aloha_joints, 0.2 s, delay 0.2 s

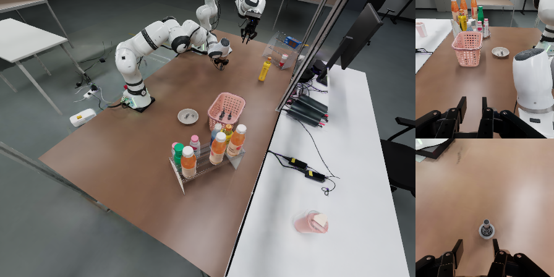R joints 43 60 26 -74 16 149 -72, 317 241 66, -24 50 -83, 91 41 -2, 49. L joints -13 -1 -5 -126 -69 124 113, 516 200 344, 5 -83 -56, -100 -7 1, 28. Camera 844 -1156 876, -22 55 -81, 88 46 7
[-0.232, -0.017, -0.088, -2.206, -1.200, 2.159, 1.964, 0.32, 0.759, 1.051, 0.450, -1.297, 0.271, 2.601, -1.254, 0.56]

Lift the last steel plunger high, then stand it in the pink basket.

[-0.232, -0.017, -0.088, -2.206, -1.200, 2.159, 1.964, 0.32, 0.833, 1.222, 0.428, -1.061, 0.249, 2.574, -1.241, 0.56]
